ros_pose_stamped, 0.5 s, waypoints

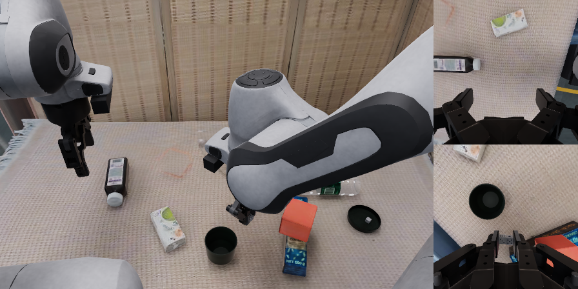R 261 -39 165, 1 -1 -100, 78 -63 2, 19. L 327 290 281, 0 0 -100, -99 -14 0, 85. Camera -156 42 725, 75 -3 -66, -4 -100 0
right_pose: {position: {x: 0.2607, y: -0.0394, z: 0.1651}, orientation: {x: 0.902, y: 0.431, z: 0.003, w: 0.008}}
right_gripper: {position: 0.0194}
left_pose: {position: {x: 0.3269, y: 0.2896, z: 0.2808}, orientation: {x: 0.755, y: -0.655, z: -0.001, w: 0.001}}
left_gripper: {position: 0.0845}

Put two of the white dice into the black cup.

right_pose: {position: {x: 0.2564, y: 0.0152, z: 0.1111}, orientation: {x: 0.904, y: 0.427, z: 0.000, w: 0.001}}
right_gripper: {position: 0.0004}
left_pose: {position: {x: 0.3270, y: 0.2898, z: 0.2808}, orientation: {x: 0.755, y: -0.655, z: -0.001, w: 0.001}}
